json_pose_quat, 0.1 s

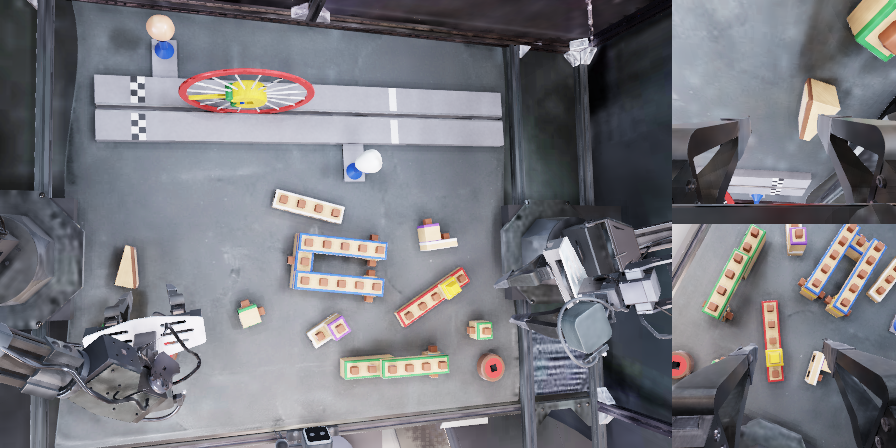R -73 -241 236, -18 54 -82, 88 46 10, 50. L -57 268 68, 43 5 -90, -14 99 -1, 49. Camera -4 197 870, 7 -27 -96, -2 -96 27
{"right": {"position": [-0.073, -0.241, 0.236], "rotation": [0.225, -0.484, -0.823, -0.195], "gripper": 0.050}, "left": {"position": [-0.057, 0.268, 0.068], "rotation": [0.220, -0.068, 0.973, 0.008], "gripper": 0.049}}

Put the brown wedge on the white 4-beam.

{"left": {"position": [-0.066, 0.303, 0.066], "rotation": [0.249, 0.076, 0.965, -0.017], "gripper": 0.050}}
